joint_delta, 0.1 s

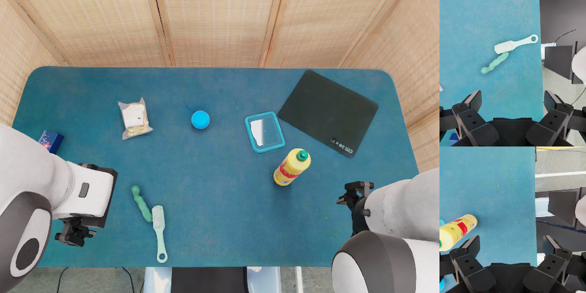R joints -1 -42 -1 -154 1 112 44, 324 -256 305, -1 2 -100, -100 1 1, 85. L joints 0 -41 0 -155 0 111 46, 317 250 292, -5 0 -100, -100 2 5, 85. Camera 263 0 860, 35 1 -94, 8 -100 2

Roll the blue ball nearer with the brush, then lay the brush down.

L505498490488494509463500
